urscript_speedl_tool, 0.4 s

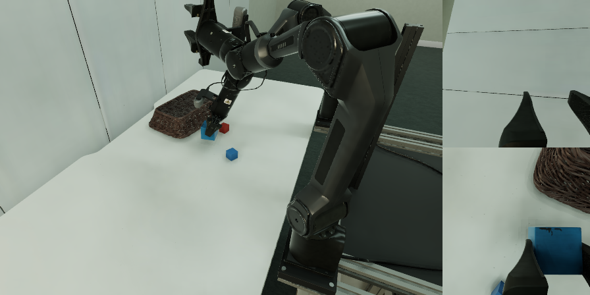R -38 528 830, -40 91 9, 21 0 98, 50. L -76 151 734, -56 -17 81, -10 99 14, 56. Camera 588, 0 59 81, 100 0 0

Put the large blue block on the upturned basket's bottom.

speedl(in_tool([0.005, 0.002, -0.006, 0.00, 0.00, 0.00]), a=5) # right
rq_move(233) # right
speedl(in_tool([0.000, 0.000, 0.000, 0.00, 0.00, 0.00]), a=5) # left
rq_move(111) # left
